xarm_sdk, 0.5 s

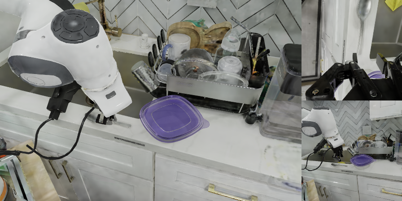R 373 -31 340, 26 28 -92, 71 59 38, 42. Camera 171 -470 813, 44 59 -67, 80 -60 0
arm.set_servo_cartesian([372.8, -31.0, 340.4, 157.6, -2.5, 130.5])
arm.set_gripper_position(408)

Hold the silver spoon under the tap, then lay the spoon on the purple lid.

arm.set_servo_cartesian([373.4, 32.4, 315.4, 180.4, 0.5, 127.8])
arm.set_gripper_position(437)
